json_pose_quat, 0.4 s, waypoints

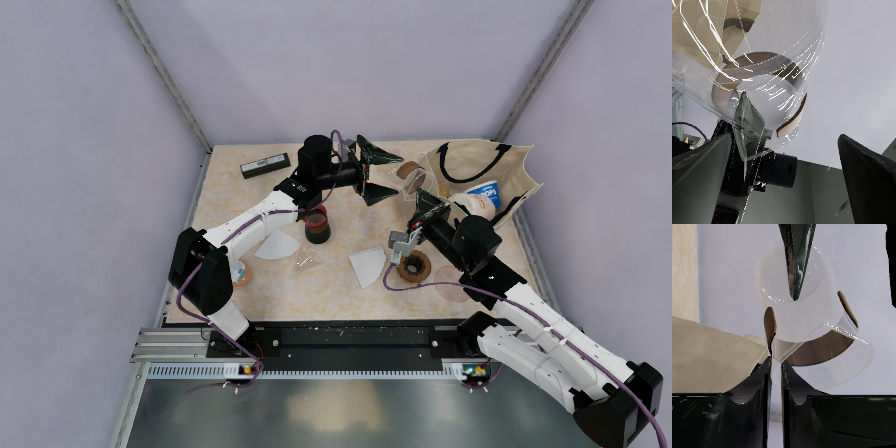R 297 -158 286, 84 54 -10, 5 11 99, 7. L 320 -93 334, 26 -96 -9, 27 -2 96, 86. Camera -106 20 854, 50 3 -87, 1 -100 -3
{"right": {"position": [0.297, -0.158, 0.286], "rotation": [0.339, 0.334, 0.662, 0.579], "gripper": 0.007}, "left": {"position": [0.320, -0.093, 0.334], "rotation": [0.673, 0.714, 0.193, 0.001], "gripper": 0.086}}

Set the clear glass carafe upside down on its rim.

{"right": {"rotation": [0.340, 0.334, 0.662, 0.579], "gripper": 0.000}, "left": {"position": [0.321, -0.105, 0.317], "rotation": [0.669, 0.715, 0.204, -0.008], "gripper": 0.087}}
